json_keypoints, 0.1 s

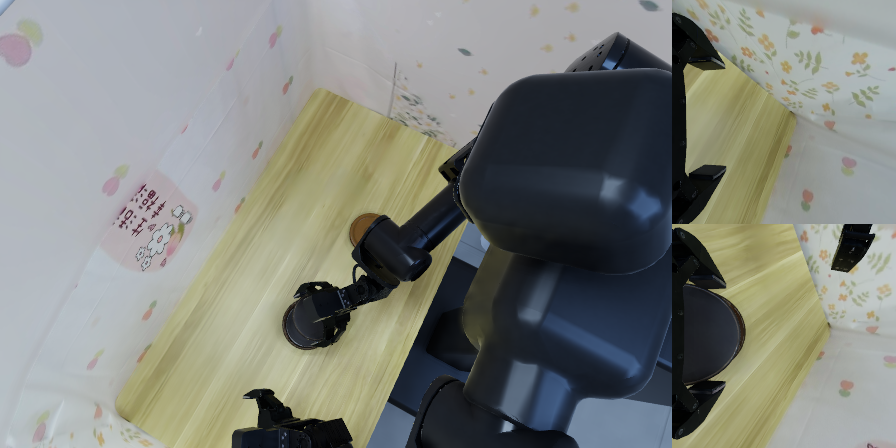R 283 202 88, 49 58 -65, 77 -64 0, 104. L 278 438 164, 67 38 -64, 49 -87 0, 107. Camera 185 221 1087, 14 -25 -96, -88 -48 0
{"right": {"points": [224.5, 132.5, 166.3, 235.6, 242.1, 88.3, 330.4, 162.8, 88.4]}, "left": {"points": [198.0, 392.6, 240.3, 309.6, 382.6, 163.7, 247.2, 493.0, 163.4]}}

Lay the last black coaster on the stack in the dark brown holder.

{"right": {"points": [236.7, 152.6, 160.9, 252.5, 259.1, 83.5, 339.4, 186.5, 84.0]}, "left": {"points": [198.0, 392.8, 240.2, 309.7, 382.6, 163.6, 247.1, 493.5, 163.3]}}
